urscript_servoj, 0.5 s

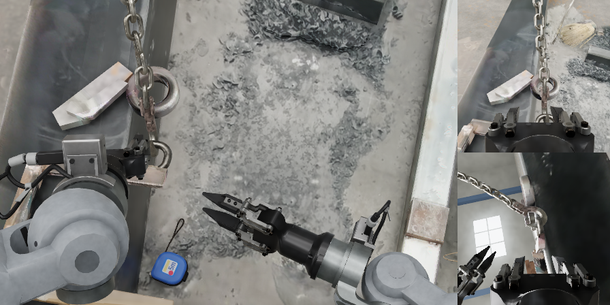R joints -63 53 -8 97 122 -21 -13, 417 14 30, 59 81 -8, -21 6 -98, 45. L joints -18 -35 65 -126 -118 11 -68, 499 127 143, 67 -8 -74, -11 -99 1, 51. Camera 126 34 973, 36 -6 -93, -17 -99 0
servoj([-1.1062, 0.9211, -0.1347, 1.6874, 2.1230, -0.3668, -0.2355]) # right
rq_move(137) # right
servoj([-0.3090, -0.6188, 1.1424, -2.1929, -2.0639, 0.1880, -1.1867]) # left
rq_move(121) # left

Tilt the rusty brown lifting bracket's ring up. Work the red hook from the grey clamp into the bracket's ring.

halt
